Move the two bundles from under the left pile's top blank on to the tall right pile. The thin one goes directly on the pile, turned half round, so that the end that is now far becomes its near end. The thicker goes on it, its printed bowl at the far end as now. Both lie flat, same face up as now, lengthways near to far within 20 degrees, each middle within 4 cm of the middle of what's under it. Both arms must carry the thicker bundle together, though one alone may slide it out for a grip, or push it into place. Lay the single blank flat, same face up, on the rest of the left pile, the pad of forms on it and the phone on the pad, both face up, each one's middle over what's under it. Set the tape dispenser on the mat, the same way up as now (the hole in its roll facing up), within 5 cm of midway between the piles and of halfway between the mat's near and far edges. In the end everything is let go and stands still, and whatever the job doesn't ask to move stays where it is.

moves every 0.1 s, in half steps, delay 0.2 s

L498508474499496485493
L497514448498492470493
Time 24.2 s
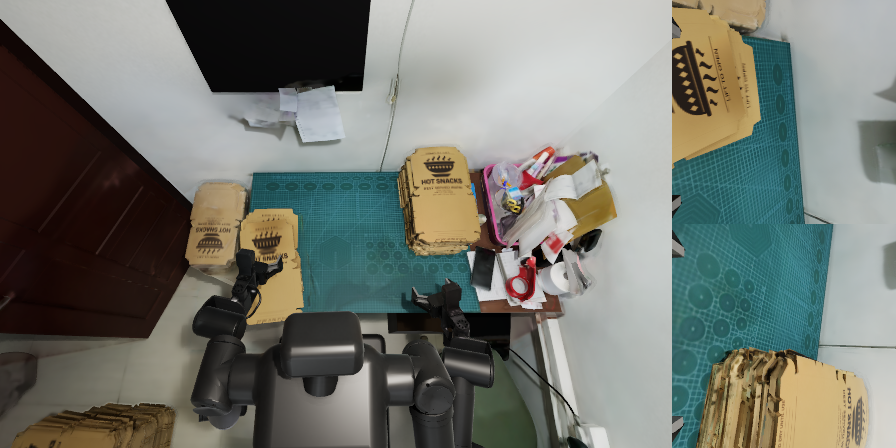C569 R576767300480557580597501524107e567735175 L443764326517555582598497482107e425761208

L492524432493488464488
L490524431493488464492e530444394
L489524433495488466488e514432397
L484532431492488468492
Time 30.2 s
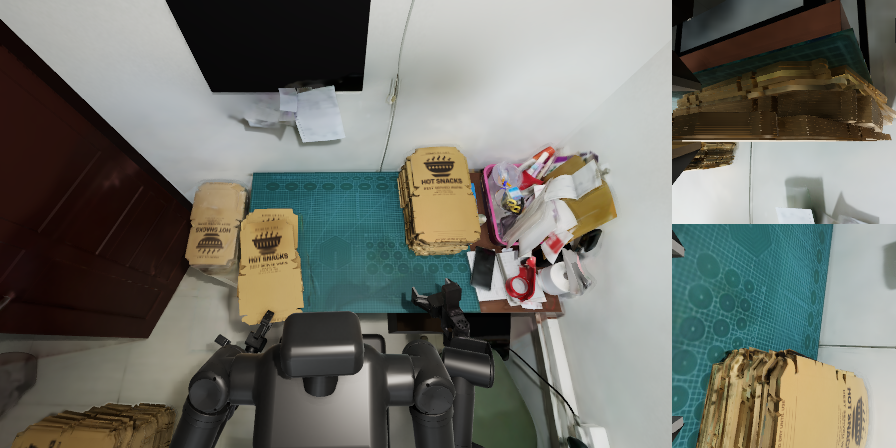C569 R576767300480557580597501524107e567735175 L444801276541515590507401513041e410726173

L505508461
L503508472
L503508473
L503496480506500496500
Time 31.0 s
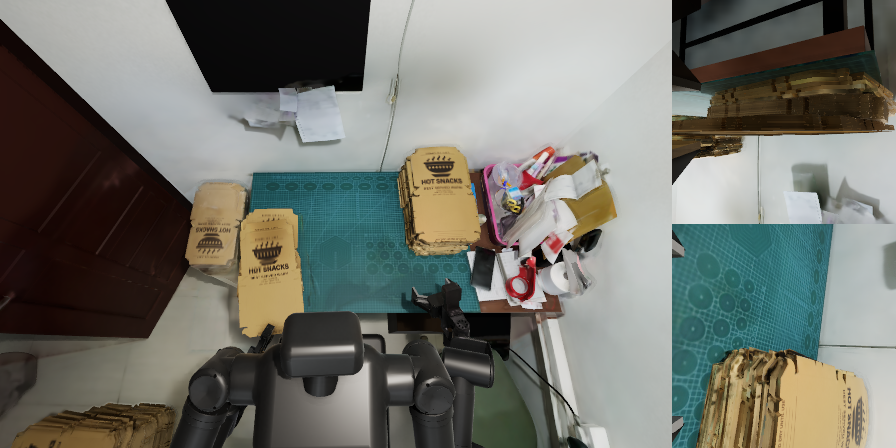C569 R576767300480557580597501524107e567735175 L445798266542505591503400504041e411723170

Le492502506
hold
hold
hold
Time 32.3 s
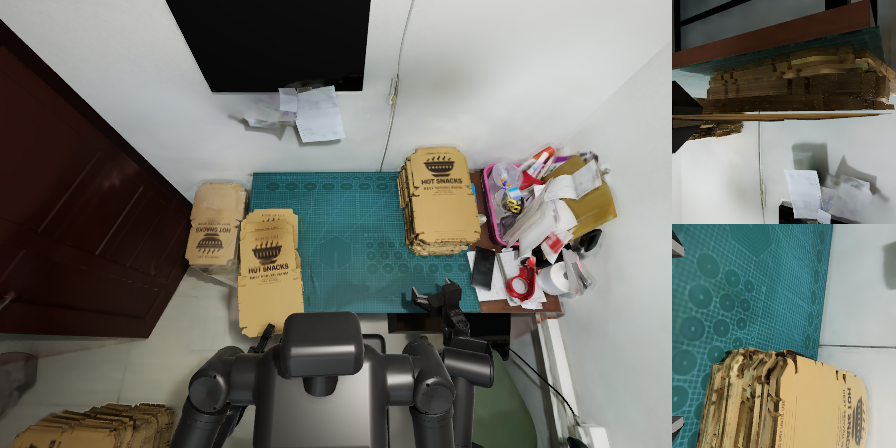C569 R576767300480557580597501524107e567735175 L445795267542499591500400499002e411724171

L517462487
L542470493498506499499
L564488505498508499499
L561492508501508498499
L562494511503506499499
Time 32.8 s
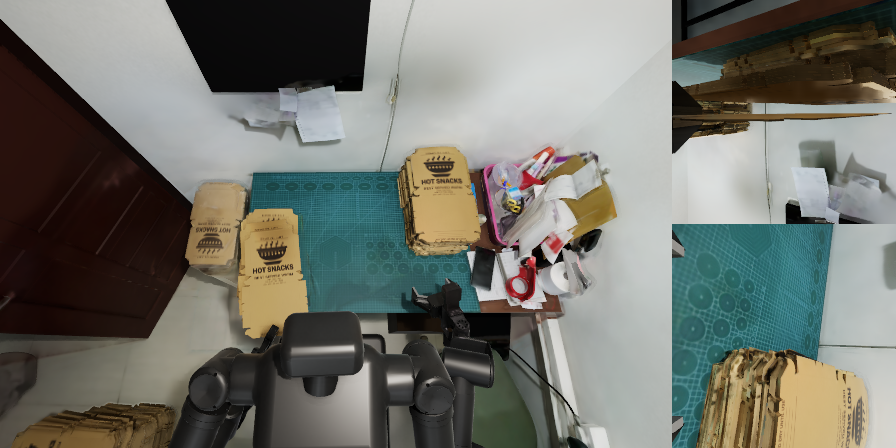C569 R576767300480557580597501524107e567735175 L451791265544500590501400500002e412721169

L568496513502508501499
L566494512501508498499e508522507
L566494512501508498499
L572496512501510498499
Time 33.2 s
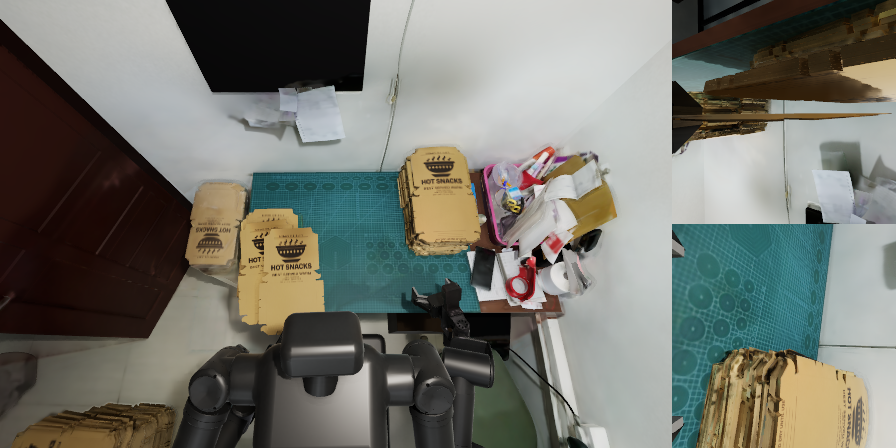C569 R576767300480557580597501524107e567735175 L466790267550500587500400499002e416725170

L565494514501508498499
L565494514503508499499
L570496511503508499499
L566498510500508500499e504528518
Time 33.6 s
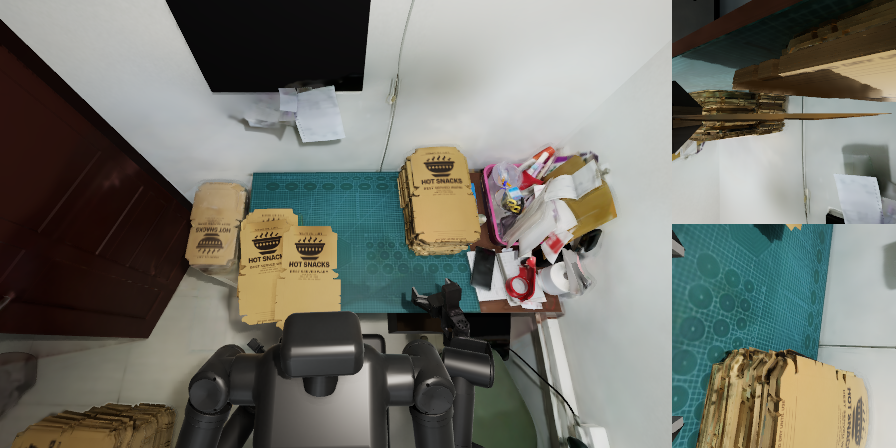C569 R576767300480557580597501524107e567735175 L478790269555499583500400499002e418729171

L566498510498508499499e499530521
L573498510501510498499
L564498509501508498499
L554518510501506498499
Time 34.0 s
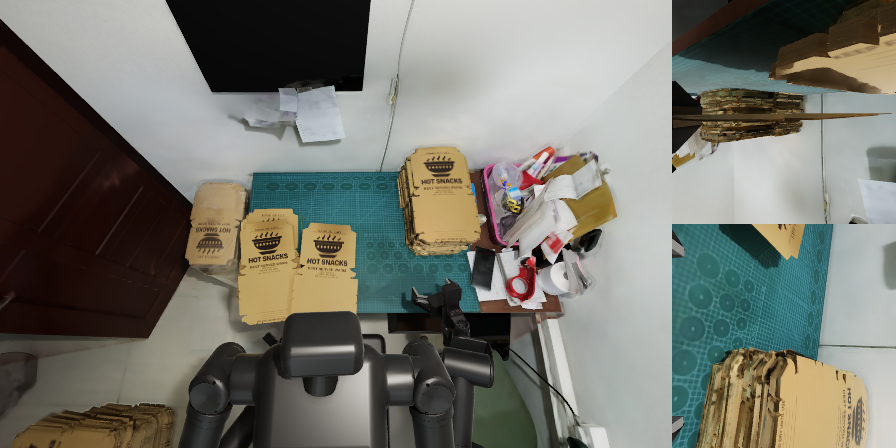C569 R576767300480557580597501524107e567735175 L492790271560500580500400499002e420735175

L550540509500506500499e514544534
L532528507e498534531
L512530502
L502540501
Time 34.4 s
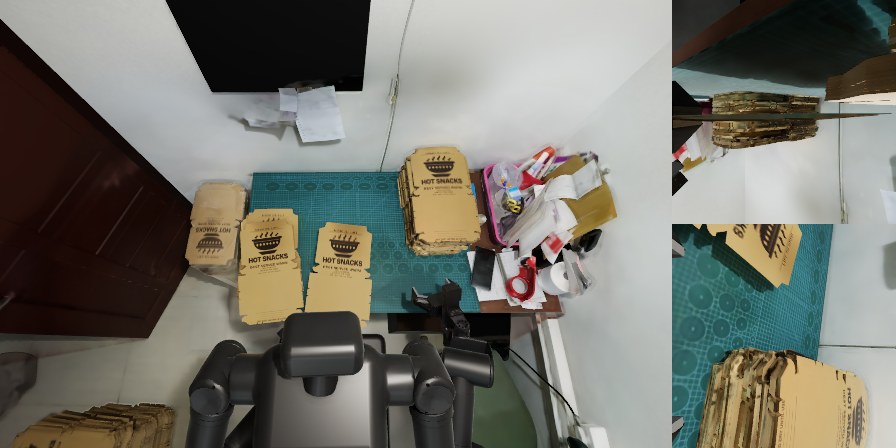C569 R576767300480557580597501524107e567735175 L503795273564499577500400499002e424742179

L501542503
L501532504e496522524
L501526504e490520524
L504514499
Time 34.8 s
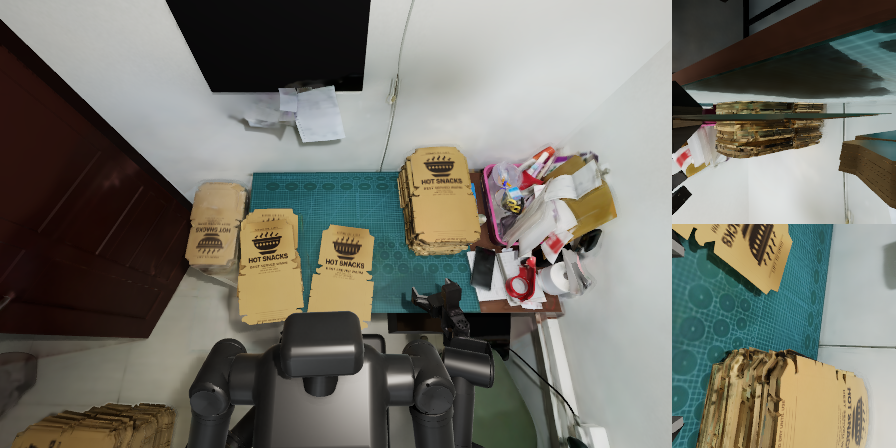C569 R576767300480557580597501524107e567735175 L503803273563500577500400500002e424746183

L503512499
L500512500
L501512503
L501512503e492512518
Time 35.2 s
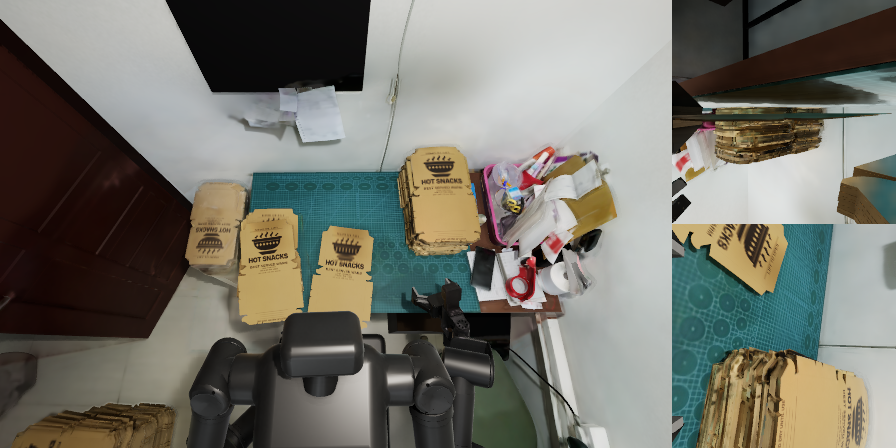C569 R576767300480557580597501524107e567735175 L503806273564500577500400499002e423748186

L499512502e487512519
L503512499
L503508499
hold
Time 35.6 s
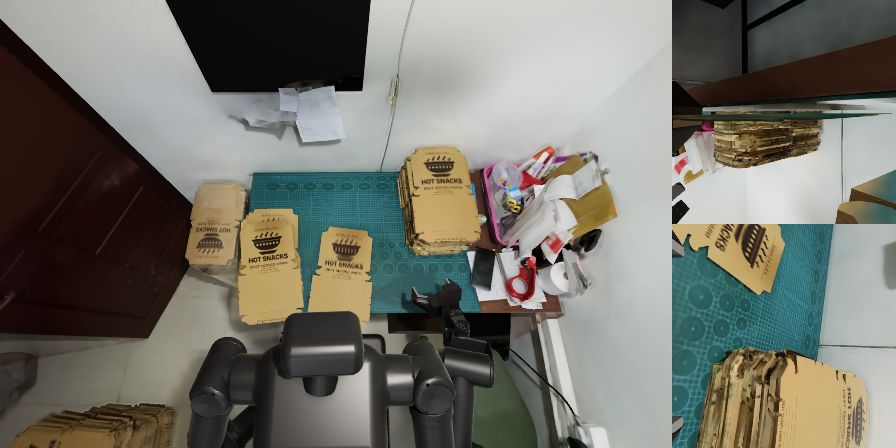C569 R576767300480557580597501524107e567735175 L503808273564500577500400499002e422750188

hold
L501498503
L501498503
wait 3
R499498502508492490500 L500498500500500500519
R497496503516484478500 L500498500500500500519
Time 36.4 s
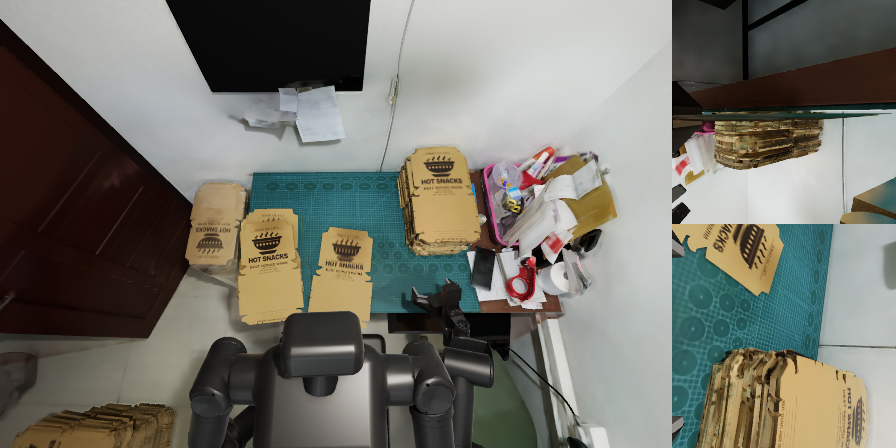C569 R576767300480557580597501524107e568733174 L503809273564499577500400499002e422750189

R492504497513484479493e541442474 L483498475500500500515
R492506497510484482493e551442481 L466500450500500500505
R495508496508486484495 L460504444
R496504499510488484495 L450490462499490502508
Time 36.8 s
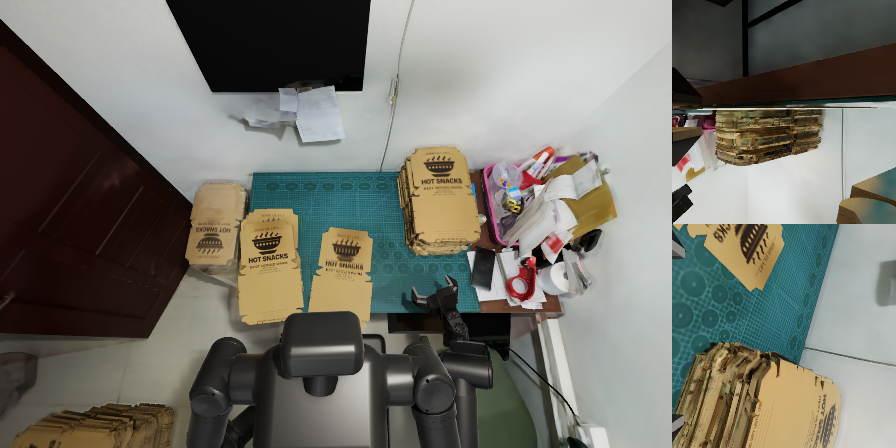C569 R576765301479550584593484532104e572728171 L501808270564498577499400498020e421749187

R496500501513486481500e537466498 L438478477500482500507
R496502499512488485500e542464500 L449480482498484499505e480470478
R495508496507486486495 L448478493497482501511
R498504499510486484500 L443468500500478500510
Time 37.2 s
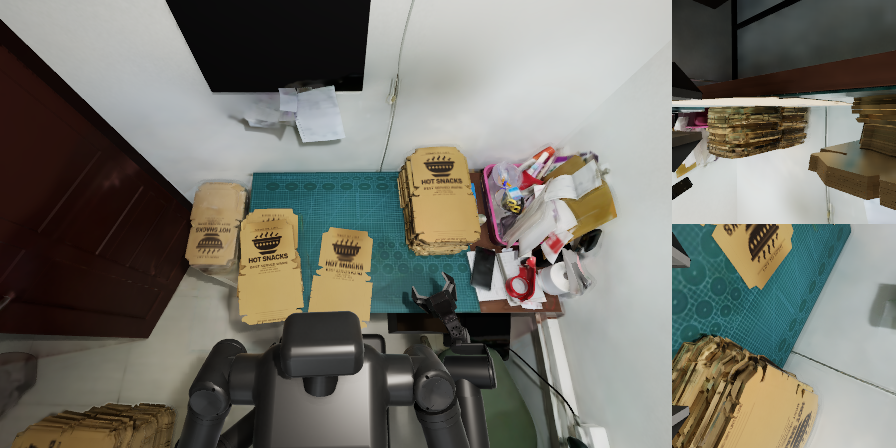C569 R575764302477545587586467539097e578721170 L489805263556499583500400499027e417741181

R497500501512488485500 L443470500500478500506
R497502501512488483495 L438478502499476502507
R495500502513486481500e523490508 L431480504497472501506
R497500501509488486500e523490508 L444484502498476499500
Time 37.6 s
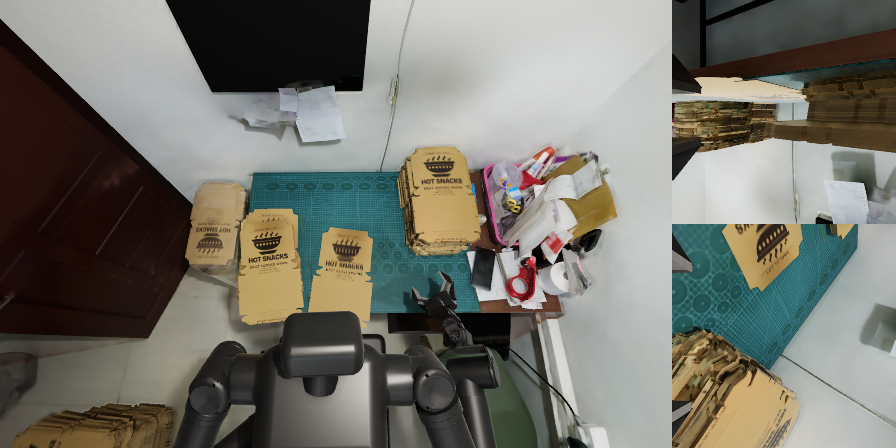C569 R575764302475541588578455544093e582719171 L479800264544499590500400499037e416736177

R498502499510488484500 L442490501500476500500
R499500502515486480500 L430496506499472502500
R499500502512488485500 L446500505499478502500
R499500504510488484493 L444500502500478500500
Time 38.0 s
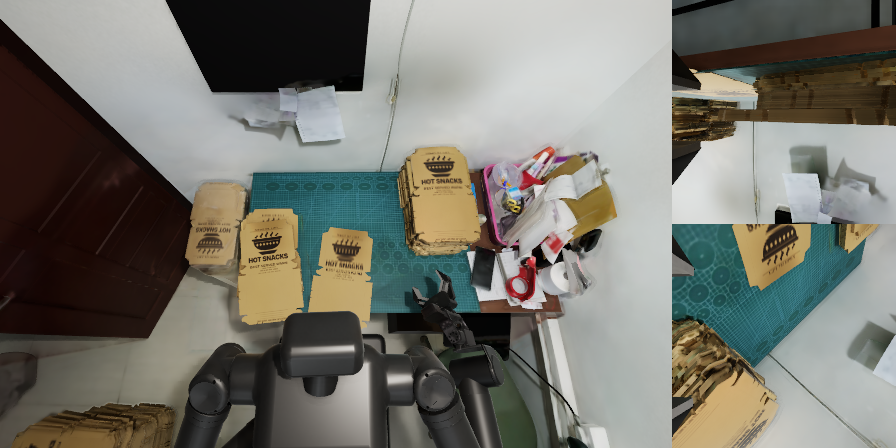C569 R574763302470535589565439546089e586718172 L464797265523500597500400500041e418731173

R497496503515486480493 L431500504500472500500
R499496504512490485495 L447500505499478502500
R501498504512488485495 L455498514499480502500
R498494506518482479500 L445498524500474500500e500510506
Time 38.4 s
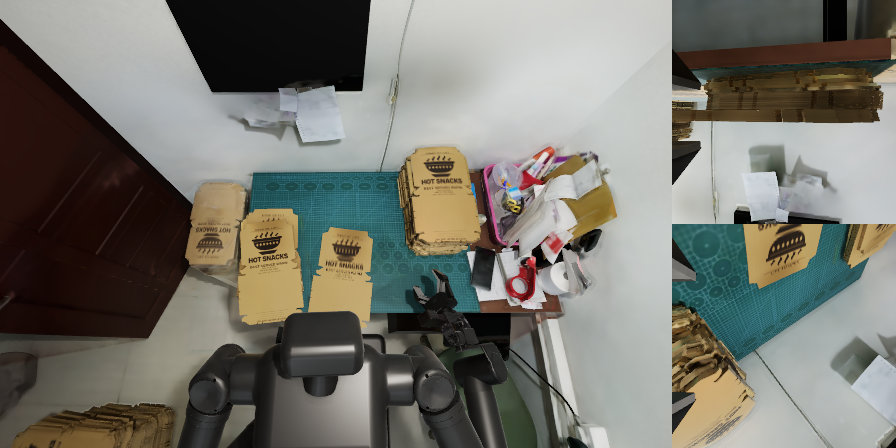C569 R573763303467532589555430546083e588719174 L454797265509500600500400500041e421730171

R501496504517482474493 L455500539500478500500e497522516
R501496504517484476495 L479496550500488500500
R501496504512490485500 L488496536500492500500
R502498505508492490500 L492496529502494501500
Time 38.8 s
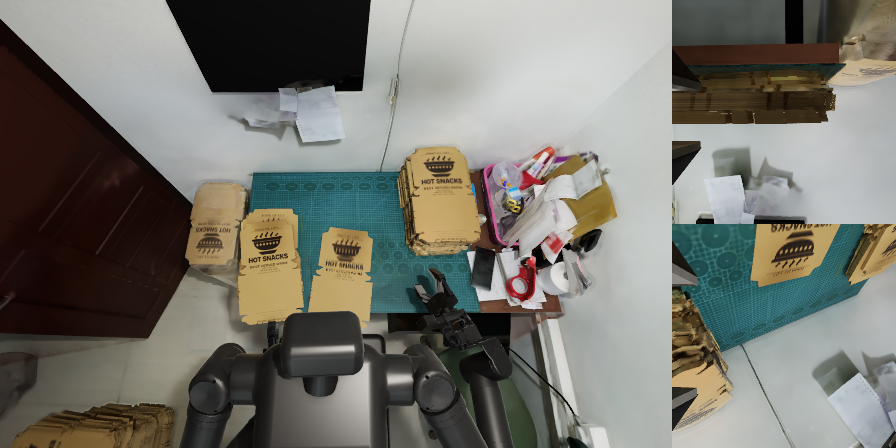C569 R573762303461527588537417542076e591720176 L445798271493501600500400501041e422732172

R499496504508492488500 L492500529500494500500e489522520
R501498503508494490500 L494498530e484522522
R499498502507494492500 L502498524
R501498503504494493500 L500500519500498500500
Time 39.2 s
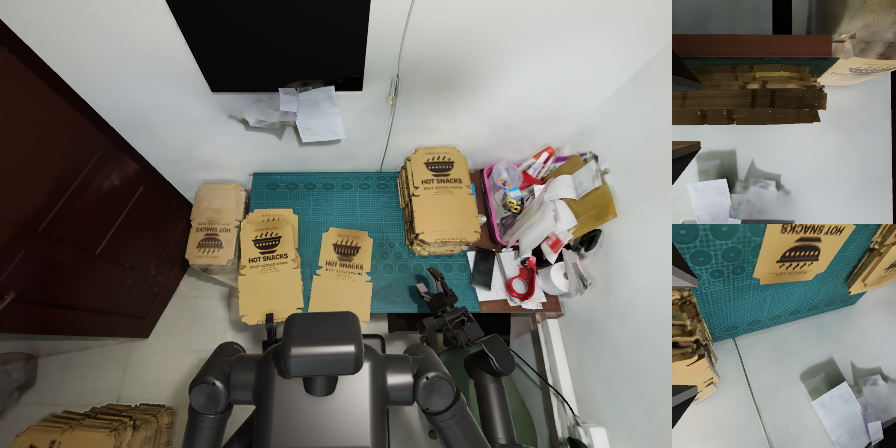C569 R572762304457525587526411538075e593721178 L443797278488501599500400501041e422736175

R501496503504496495500 L497500514
L499498510e487510513
R499498502511490487493 L501498504e483510513
R497496503519482477493 L503498503
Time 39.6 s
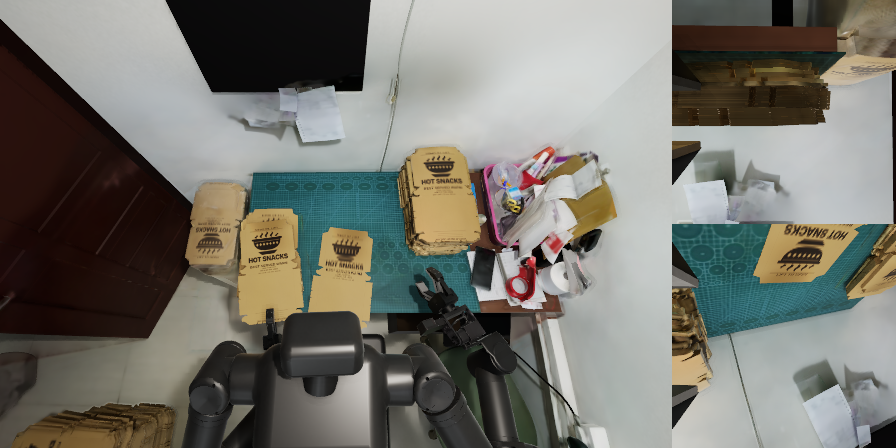C569 R572762304456524586522410537075e594721180 L443797281487501599500400501041e422738177

R500494506519482475491
R499494508519482475495
R499494508519482475494
R500492506519482475500 Le488506511
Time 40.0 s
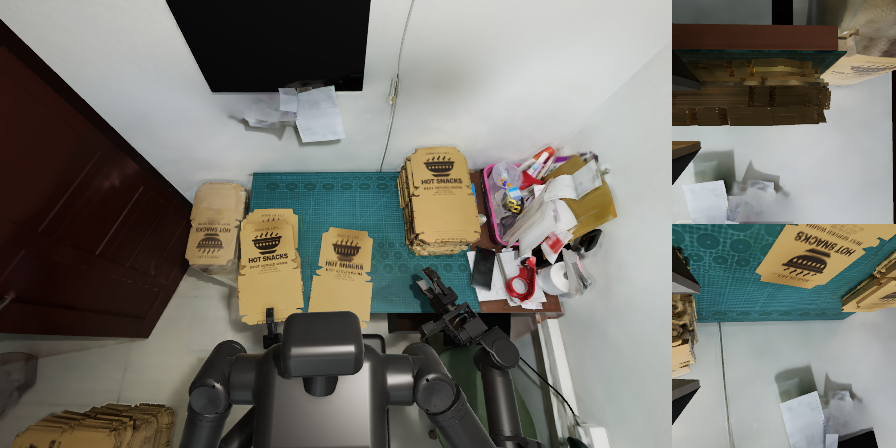C569 R571761304448521583500403525065e597722183 L443797281487501599500400501041e419739178

R501494504511490487500 Le488506511
R501496503
hold
hold
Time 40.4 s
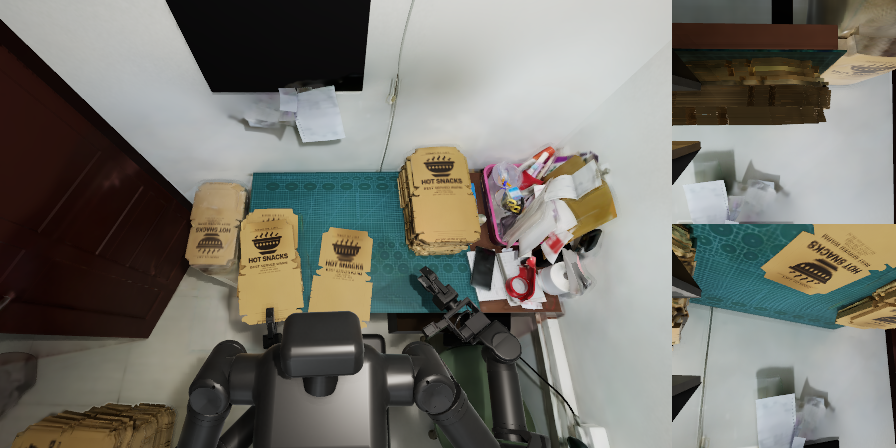C569 R571760305444520580488402517061e599723185 L443797281487501599500400501041e418739179

hold
L500500500500498500460
L500500500500500500460
L500500500500500500472
L500500500500500500489
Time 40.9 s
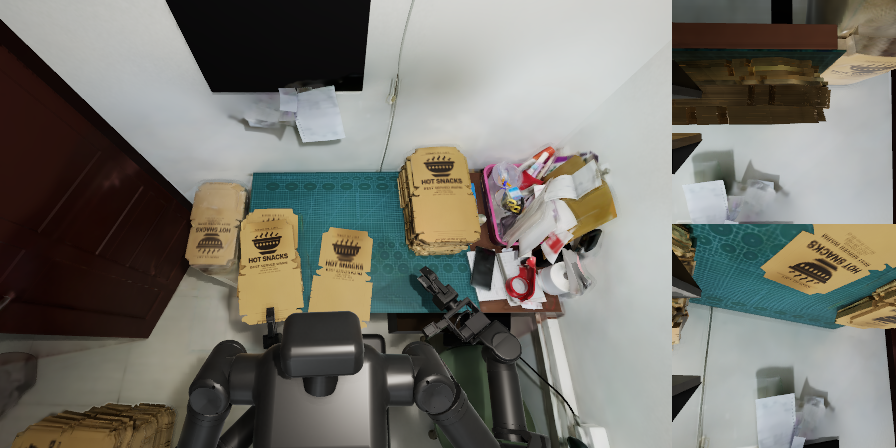C569 R571760305444520580489402517061e599723185 L443797281487501599500400501020e418739179

L500500500500500500489
L500500500500500500489
L501478498
L502456494
L506452500502512501490
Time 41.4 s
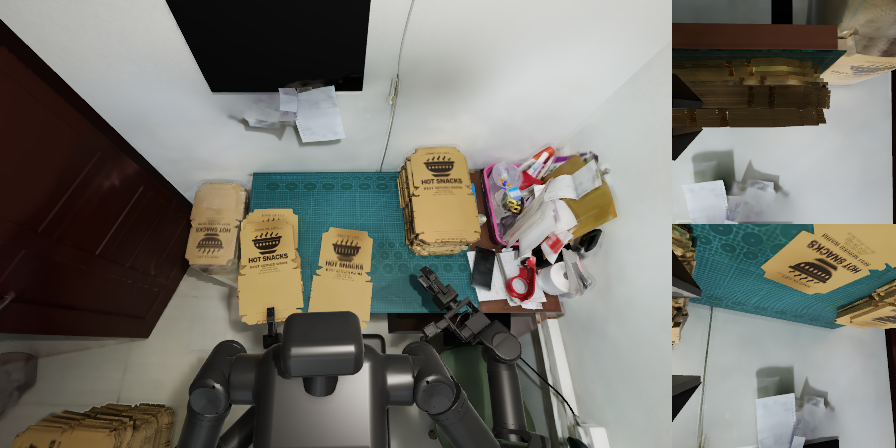C569 R571760305444520580489402517061e599723185 L443797281487501599500400501012e417739179

L509454511504522499490
L512460521504530499490
L510464527504534501490
L511464529506538502490
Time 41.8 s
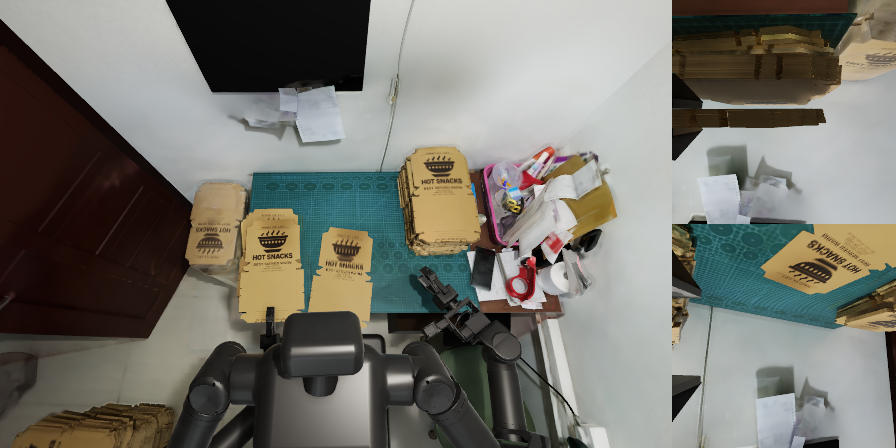C569 R571760305444520580489402517061e599723185 L445789282500502600499400502012e407733180

L511466529506538500490
L512466527504538499490
L512466527504536501490e433468549
R491502501501488503500 L513464530504536501490e438468553
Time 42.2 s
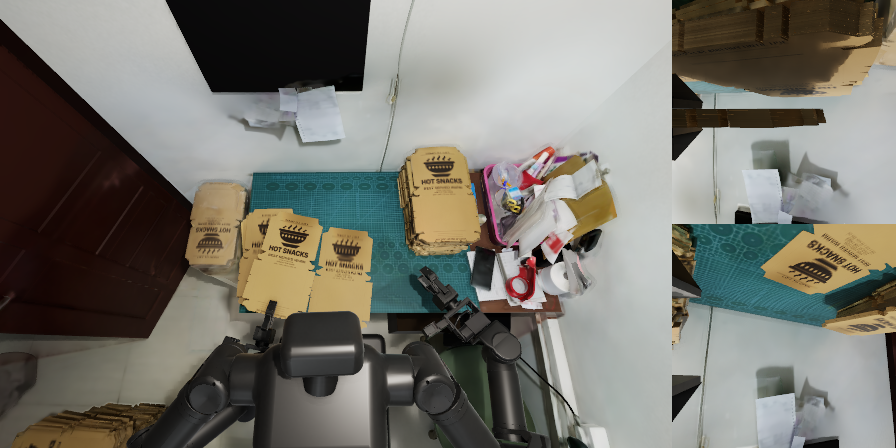C569 R571760305444520580489402517061e599723186 L448785286525502597499400502012e392729187

R482504502502474505500 L511466529504536499490
R480506504504468508500 L511464529506538500490
R480508502504468508500 L514464528506538500490
R480510504502470505500 L513462530506538500490
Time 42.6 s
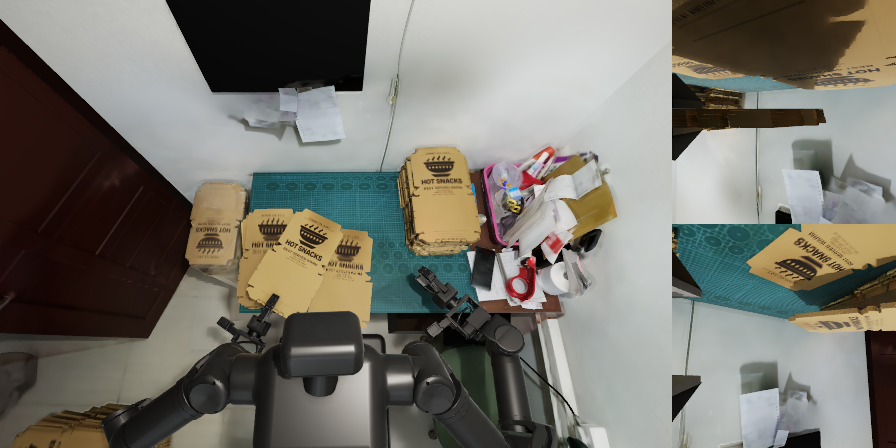C569 R568760305434517573490401513061e604723191 L450781290549503587500400503012e379722200

R480508504504470506500 L513462530505538498490
R478506503504468508500 L513464530505538498490
R480508504502470507500 L513466530506536500490e477472568
R480508504504470506500 L513466530506536500490e486478561
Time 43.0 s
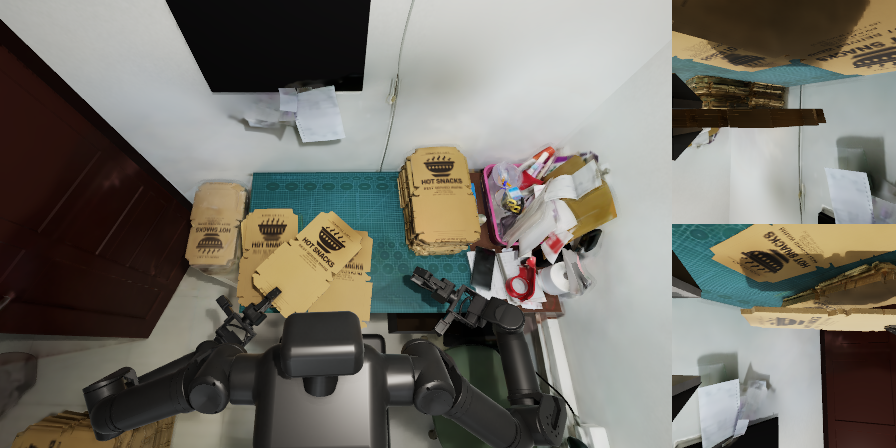C569 R563761305416509554494400508061e613723207 L454775295574502567500400503012e368714218

R478506503504468506500 L510466531504536499490
R479504506504468506495 L510466533504536499490
R479506506504470506495 L510466533505536498490
R479506506504470506500 L509466535505536498490
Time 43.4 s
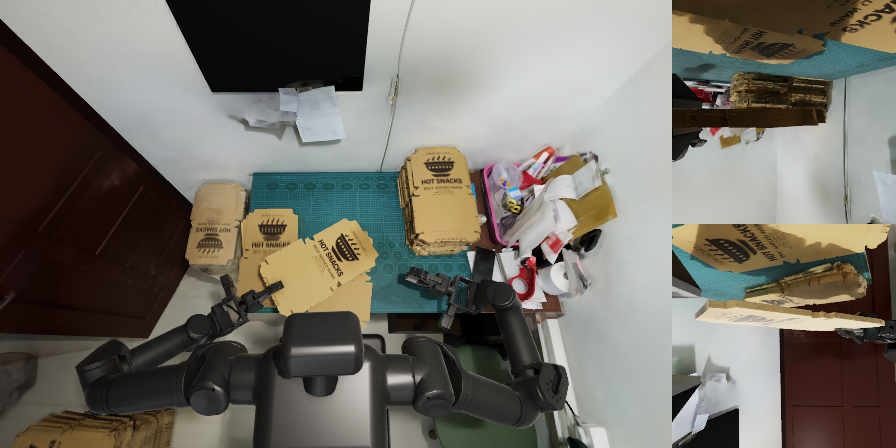C569 R559762305407504537498400504061e618723221 L456771299588502547501400503012e366711229

R479504506504468508500 L510464539505534498490
R481500506504472506500 L510464539506530496490
R482498509504478506500e493504557 L509466535506524496490
R485500506504482506500e496498547 L507470530503520497490
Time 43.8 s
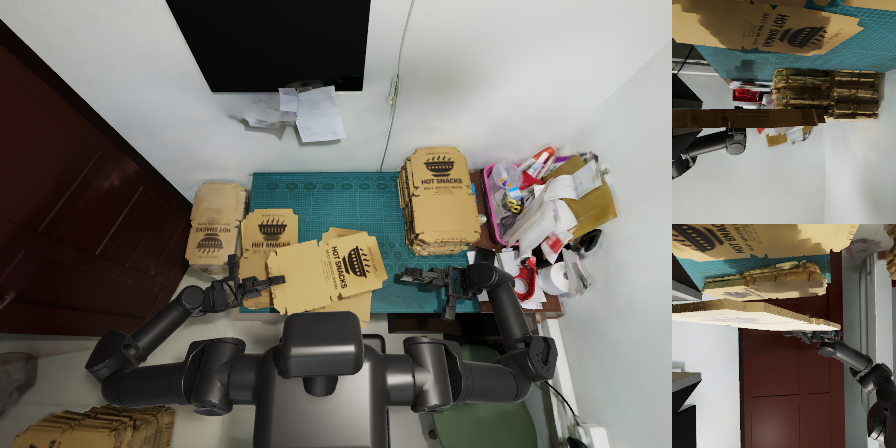C569 R556763304401498515502400502057e617725236 L459767302598502521502400502012e368719234

R492504504502490501500 L504478520503510497490
R497502503 L505478516504508495490
L507480511502510494490
L508478513500510494490
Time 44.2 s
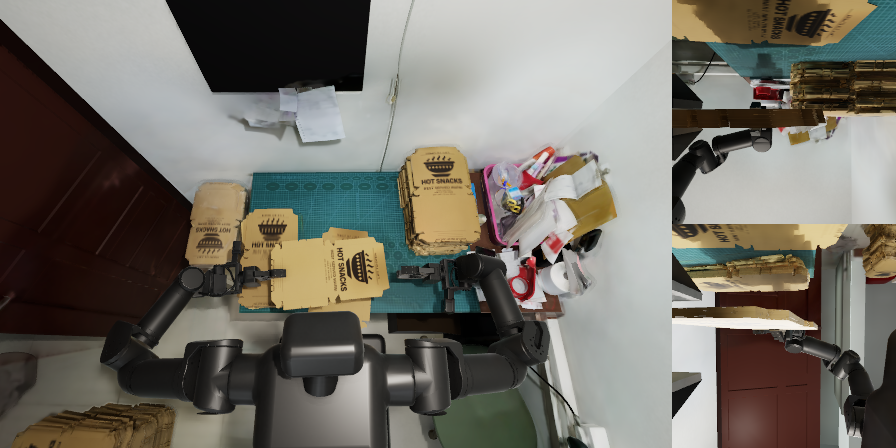C569 R553763305400494504506400500057e616726243 L459765306600502509502400501012e372726241

Re506484506 L506478515499510496490
Re508482507 L504480512501510496490
R503504499 L506480515502510494490
L506480513502508494490
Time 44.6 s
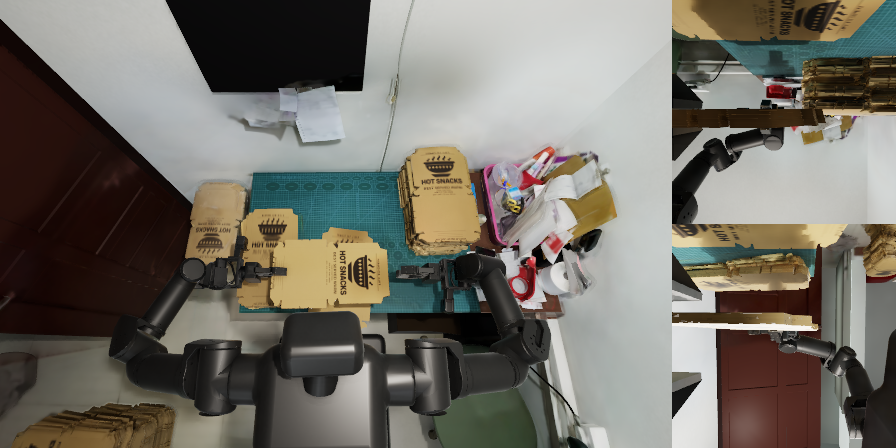C569 R553763305400495504505400500057e617725244 L460763307600503499503400501012e375729247

L505482510
L502484505
L502486501
L502486501
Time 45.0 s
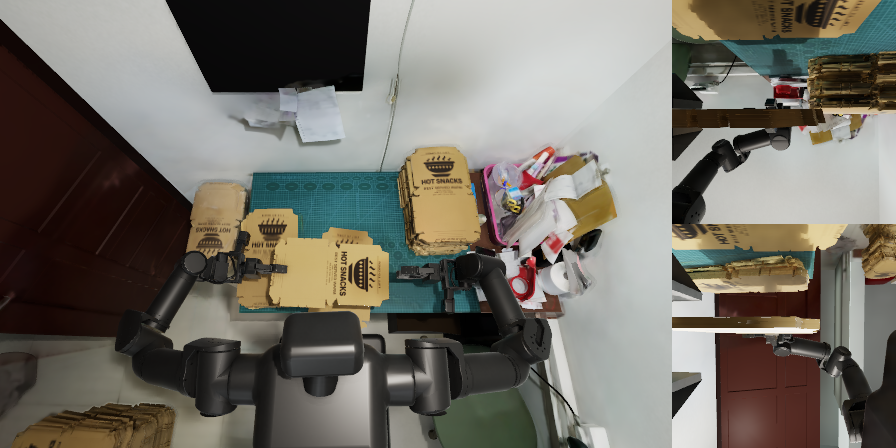C569 R553763305400495504505400500057e617725244 L461763309600502496502400500012e376730250

L502486501
L501490503
L501492503
L502496501
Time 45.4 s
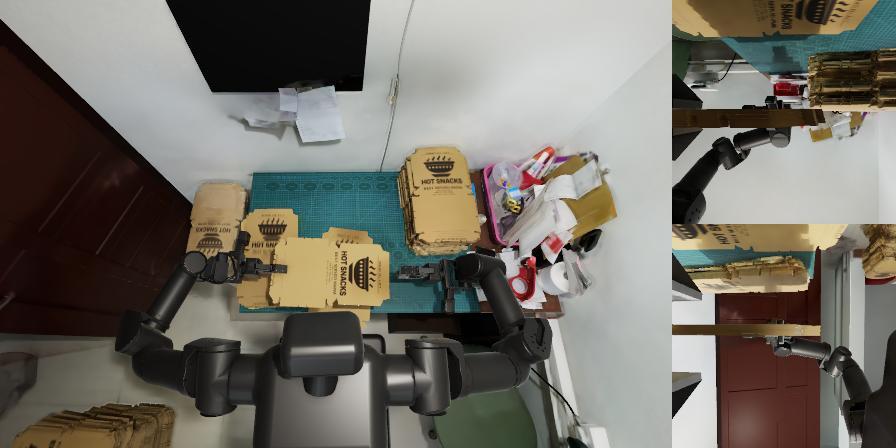C569 R553763305400495504505400500057e617724244 L461762309600501496501400500012e376730250

hold
hold
hold
R473498499500500500494
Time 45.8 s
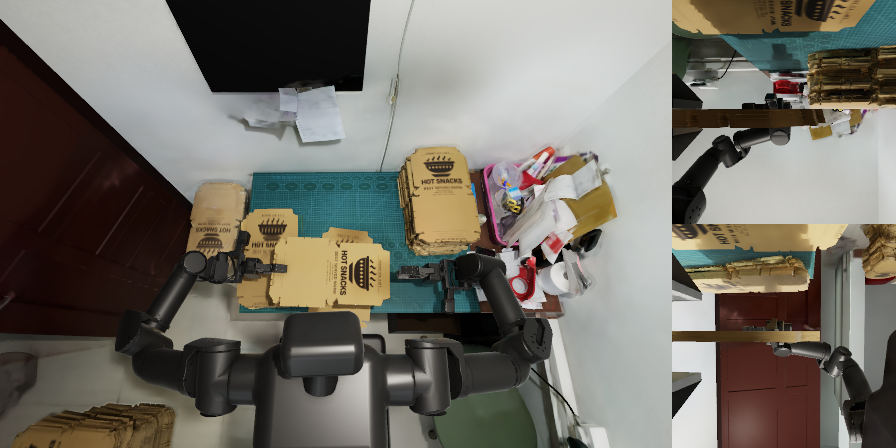C569 R553763305400495504505400500057e617725244 L461761309600500496500400500012e376730250

R448498499500500500494
R442498497501498503491
R450498498501500503494
R460498499
R478498497
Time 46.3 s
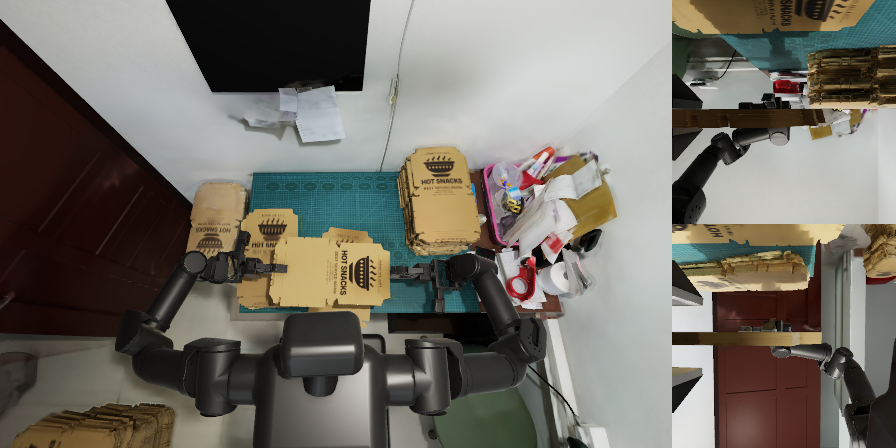C569 R544763305400495505505400500048e616727244 L461761309600500496500400500012e376730250

R482498498500500500494e501496503
R479500499500500500494e501498504
R480502497
R482498498
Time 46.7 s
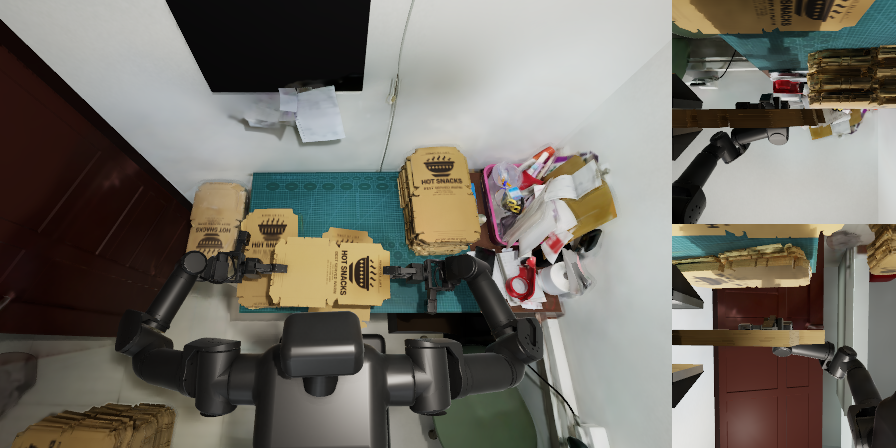C569 R539763306400494505506400500043e615728244 L461761309600500496500400500012e376730250

R485498499
R488500498
R487500500
R487500500
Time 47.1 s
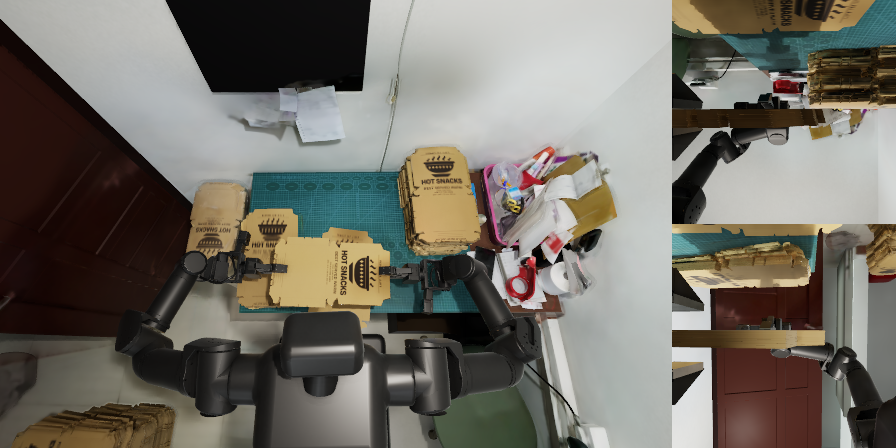C569 R536763305400494505506400500041e615729244 L461761309600500496500400500012e376730250

R488500498
R490498499
R494500498500500500460
R497500497500500500460
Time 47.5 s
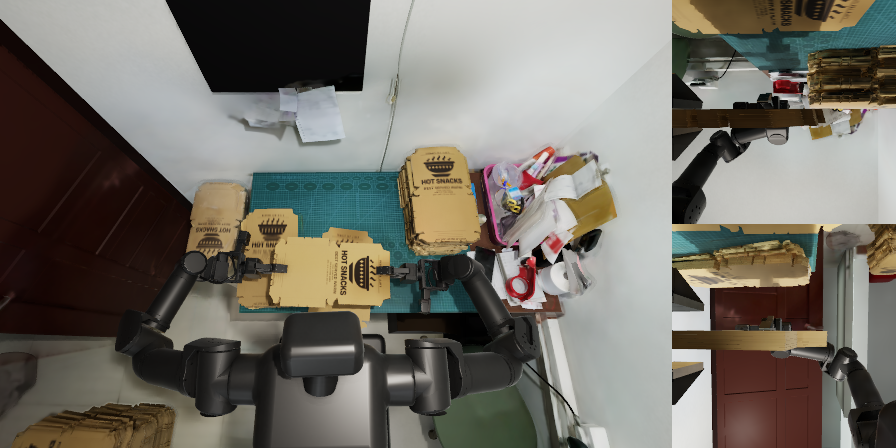C569 R534763306400494505506400500041e614729244 L461761309600500496500400500012e376730250

R499500497500500500473
R498498499499500502488
R498496499499498502488
R498496499499498502488
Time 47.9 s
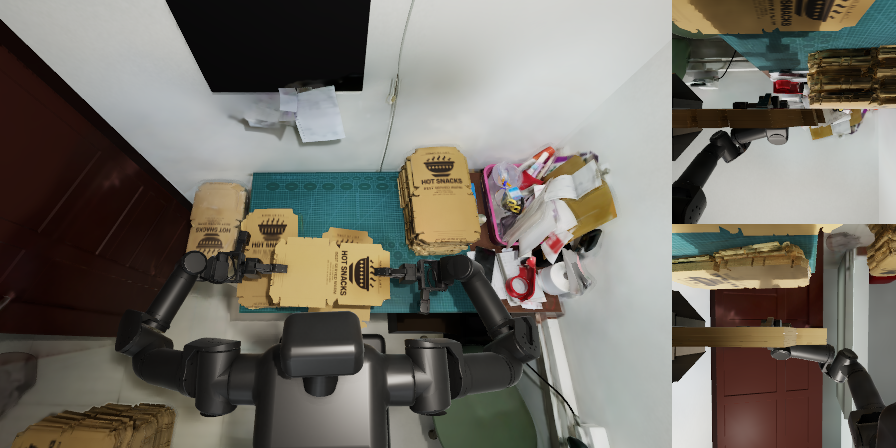C569 R534763305400495505505400500013e614729244 L461761309600500496500400500012e376730250

R498496499
hold
hold
hold
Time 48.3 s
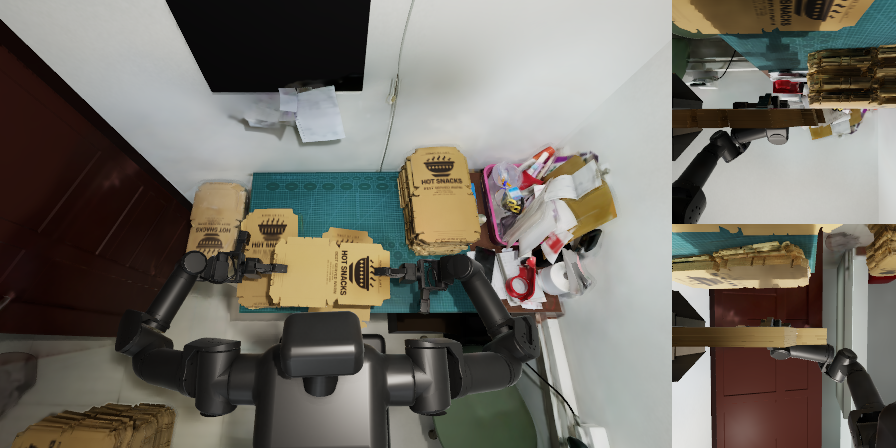C569 R534763306400495505505400500013e614730244 L461761309600500496500400500012e376731250

L500500500498500499539
L500500500500500500539
L498510499501500504530
L498508499501500504512
L498506499
L498504499
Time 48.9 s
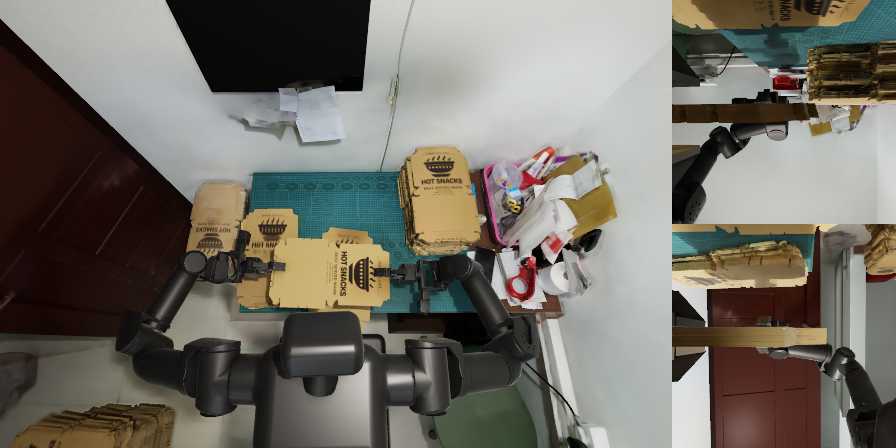C569 R533763305400495504506400501013e614730244 L461760309600499496499400500048e376731250

hold
hold
R527494501501512498490 L470502502
R554488502501520498490 L440502503
R563492496499520497490 L434500509
